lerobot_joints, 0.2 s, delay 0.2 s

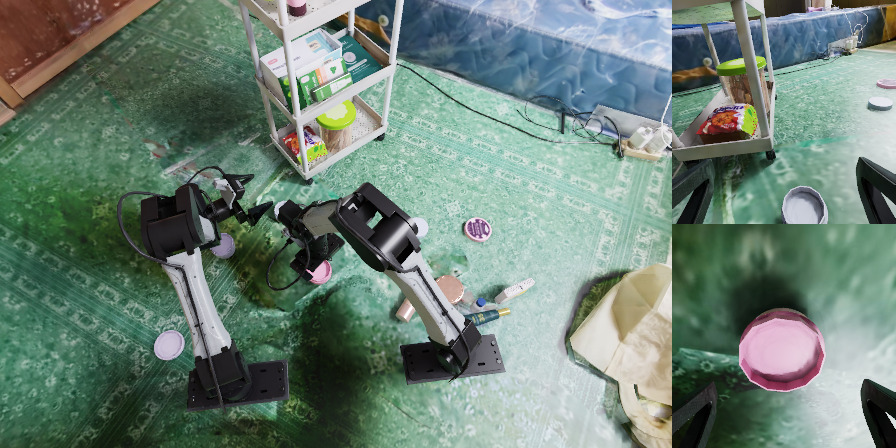R joints 41 137 83 -36 0 -1, 301 36 78, -1 0 -100, 67 -74 0, 98. L joints 13 147 69 59 73 24, 492 179 180, 49 -87 -10, -87 -48 -11, 98. Camera -114 14 1070, 47 -3 -88, -11 -99 -2
{"right_j1.pos": 41.2, "right_j2.pos": 136.9, "right_j3.pos": 82.5, "right_j4.pos": -36.2, "right_j5.pos": -0.4, "right_j6.pos": -0.6, "right_grip.pos": 100, "left_j1.pos": 13.0, "left_j2.pos": 146.8, "left_j3.pos": 68.9, "left_j4.pos": 59.0, "left_j5.pos": 72.8, "left_j6.pos": 24.3, "left_grip.pos": 100}

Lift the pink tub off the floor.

{"right_j1.pos": 41.8, "right_j2.pos": 141.2, "right_j3.pos": 84.7, "right_j4.pos": -34.4, "right_j5.pos": -0.5, "right_j6.pos": 0.0, "right_grip.pos": 100, "left_j1.pos": 13.0, "left_j2.pos": 146.8, "left_j3.pos": 68.9, "left_j4.pos": 59.0, "left_j5.pos": 72.8, "left_j6.pos": 24.3, "left_grip.pos": 100}
